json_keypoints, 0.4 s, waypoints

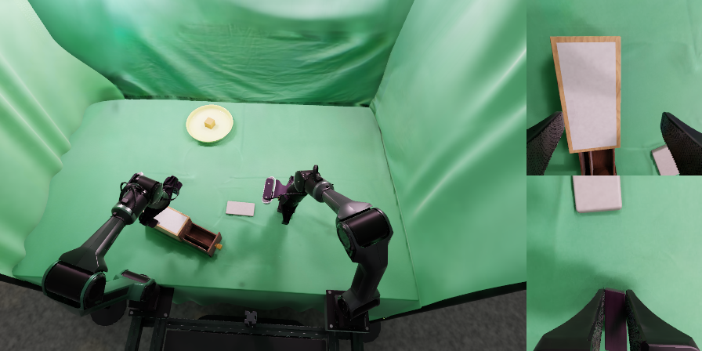R 296 -95 38, 4 26 -96, 99 -12 1, 20. L 237 270 109, 14 1 -99, 90 -41 12, 99. Camera -129 -48 1019, 48 2 -88, 7 -100 1
{"right": {"points": [291.1, -126.4, 154.1, 276.4, -92.3, 38.2, 315.7, -97.0, 38.6]}, "left": {"points": [220.7, 268.6, 227.6, 290.7, 245.8, 115.9, 183.6, 294.7, 101.7]}}

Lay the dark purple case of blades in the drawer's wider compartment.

{"right": {"points": [244.1, 13.1, 209.9, 256.9, 61.7, 100.5, 276.0, 55.9, 102.0]}, "left": {"points": [220.7, 268.7, 227.6, 291.2, 245.7, 115.9, 183.2, 295.0, 101.6]}}
